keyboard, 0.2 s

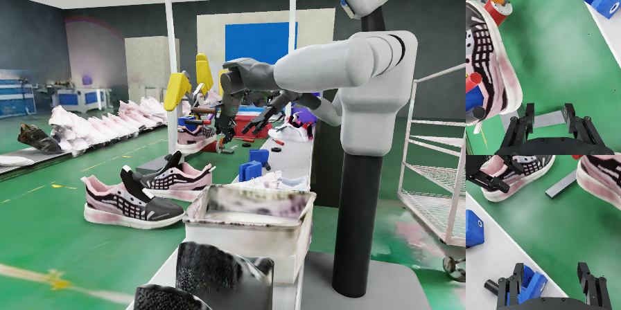R 65 204 1160, -66 58 -49, -51 14 85, 65. L -36 197 1023, -20 73 66, 53 64 -55, 37. Camera 328, 0 25 97, 100 -1 0

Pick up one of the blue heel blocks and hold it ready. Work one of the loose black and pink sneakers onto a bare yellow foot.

R> d1 r2 s49 i3 q3 l2 x1 L> a10 r3 s24 k7 e9 j4
